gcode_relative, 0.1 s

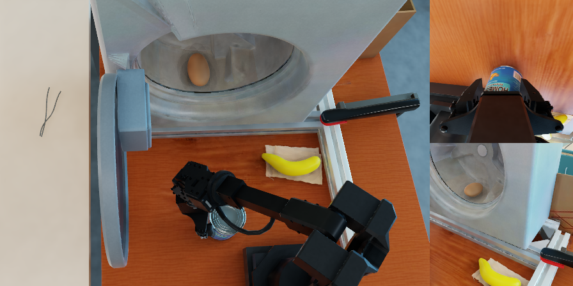R 133 151 59, -22 -27 -94, 98 -8 -20, 56. Camera 3 250 817, 34 -15 -93, -6 -99 14

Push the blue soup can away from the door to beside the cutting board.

G91 G1 X-0.7 Y-11.3 Z-0.7 A0.3 B-0.8 C2.4 S55.6
